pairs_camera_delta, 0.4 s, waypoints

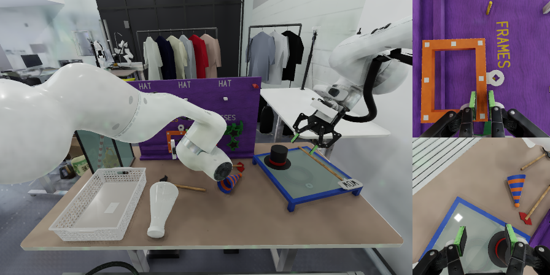R 332 32 637, -53 82 24, -67 -57 47, 60. L -80 -18 841, -39 -35 85, -3 -92 -40, 17. Camera 558, -4 -87 -48

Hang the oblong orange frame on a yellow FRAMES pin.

R: position x=+1 y=+0 z=+1 rotation rx=-0.1 ry=+0.2 rz=-0.2 grip=+1 | L: position x=+1 y=-2 z=+3 rotation rx=+0.2 ry=-0.2 rz=+0.1 grip=-17
